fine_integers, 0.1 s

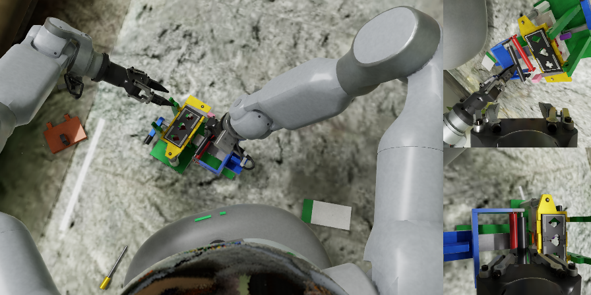R 414 -28 173, 16 33 -93, 65 67 35, 16. L 506 57 304, -32 -74 -59, 80 12 -59, 66. Camera 115 -5 1261, 24 -5 -97, -20 -98 0
41420,-2834,17333,11203,28443,5781,1557,50583,5705,30403,14725,22277,-13341,6614

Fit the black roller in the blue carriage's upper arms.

41476,-2894,17438,10458,28816,5538,0,50583,5702,30404,14718,22284,-13339,6574
